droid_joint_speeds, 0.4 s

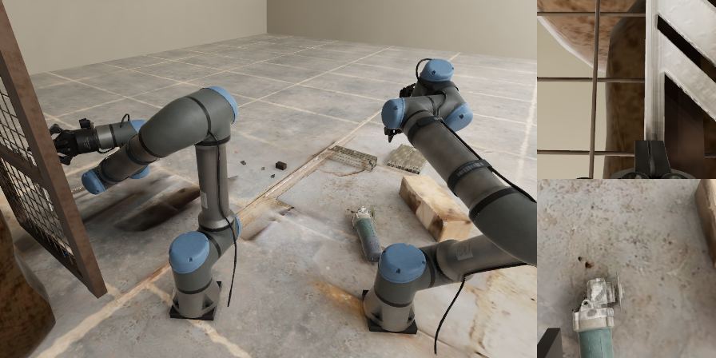R joints -72 -53 -113 -76 81 15, 372 -365 428, 48 -1 -88, -1 -100 1, 87. L joints -24 -89 -126 35 146 90, 104 761 483, -54 84 0, 0 0 -100, 3. Camera -706 17 900, 86 6 -51, 8 -100 0

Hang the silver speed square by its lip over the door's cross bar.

[0.00, 0.00, 0.00, 0.00, 0.00, 0.00, 0.00, 0.03, 0.00, -0.01, 0.01, -0.03, 0.00, 1.00]
